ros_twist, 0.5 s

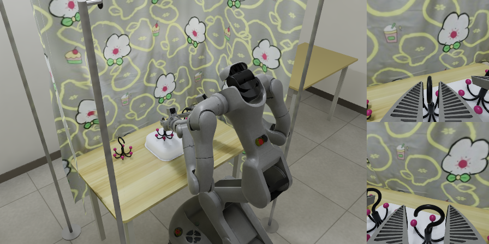R 469 -77 196, 86 28 -43, 31 -95 0, 85. L 461 76 202, 85 -28 -44, -31 -95 0, 30. Camera -831 1020 1286, 63 -53 -56, -64 -76 0

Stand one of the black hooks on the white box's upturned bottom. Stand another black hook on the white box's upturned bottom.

right_twist: {linear: {x: -0.114, y: -0.039, z: 0.124}, angular: {x: 0.07, y: -0.22, z: -0.01}}
right_gripper: {position: 0.086}
left_twist: {linear: {x: -0.114, y: 0.042, z: 0.113}, angular: {x: -0.07, y: -0.22, z: 0.00}}
left_gripper: {position: 0.045}
